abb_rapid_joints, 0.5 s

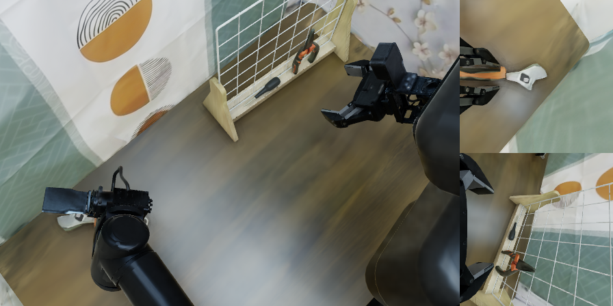R joints 57 -9 -3 -144 -5 29 4, 263 -224 163, 82 14 -56, 16 -99 0, 107. L joints -17 16 -16 -73 76 38 64, 487 259 21, 31 22 -93, 58 -82 0, 34. Camera 178 213 944, 20 -25 -95, -78 -62 0
T_ROB_R: MoveAbsJ [56.6,-9.5,-2.8,-143.5,-4.9,29.1,4.0], vmax, fine, tool0;
T_ROB_R: g_MoveTo 106.6;
T_ROB_L: MoveAbsJ [-17.2,16.5,-16.0,-72.8,76.3,38.2,63.5], vmax, fine, tool0;
T_ROB_L: g_MoveTo 33.9;

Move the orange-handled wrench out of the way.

T_ROB_L: MoveAbsJ [-14.5,18.1,-14.2,-80.8,80.6,41.2,68.8], vmax, fine, tool0;
T_ROB_L: g_MoveTo 0.0;
